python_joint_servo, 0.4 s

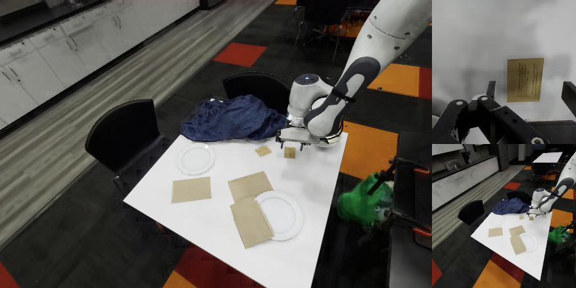R joints -19 47 4 -117 -13 165 70, 540 -133 44, 0 0 -100, 97 25 0, 77. Camera 457 509 791, 40 -53 -75, -87 -48 -12
arm.servo_j([-0.337, 0.826, 0.061, -2.046, -0.230, 2.881, 1.220])
arm.gripper.move(0.077)

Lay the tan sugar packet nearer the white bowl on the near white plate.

arm.servo_j([-0.327, 0.878, 0.046, -2.004, -0.238, 2.895, 1.220])
